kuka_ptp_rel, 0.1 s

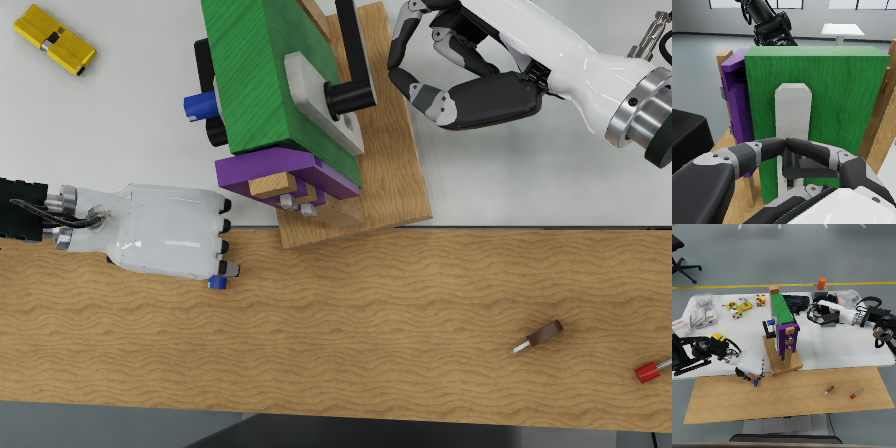R joints 47 -23 42 58 -52 35 11, 459 -59 293, -33 93 -16, 94 33 0, 0, tips -4 127 200, -4 148 204, -13 120 143, -34 125 144, -52 130 146. L joints -58 32 5 -67 125 12 -41, 303 145 57, -24 -3 -97, 5 -100 2, 29, tips 11 111 206, 12 160 211, 20 119 144, 41 125 145, 59 131 146. Camera 317 -162 859, 6 22 -97, 12 -97 -21

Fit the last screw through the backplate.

L: PTP_REL {A1 0.24, A2 -0.37, A3 0.10, A4 0.45, A5 0.19, A6 0.22, A7 0.15}
L: GRIP(34.6)
